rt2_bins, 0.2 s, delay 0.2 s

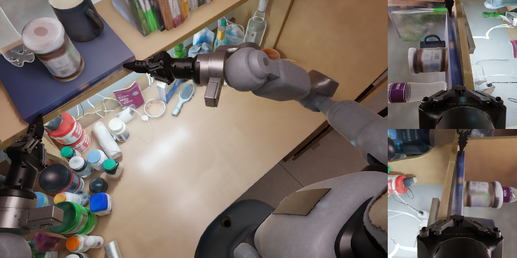R 580 69 496, 76 64 -13, 10 9 99, 0. L 590 296 496, 79 -60 -14, -11 8 -99, 0. Camera 173 202 995, 31 -27 -91, -65 -76 0

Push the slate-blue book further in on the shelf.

0 115 124 140 128 129 127 221 115 132 140 128 129 129 221
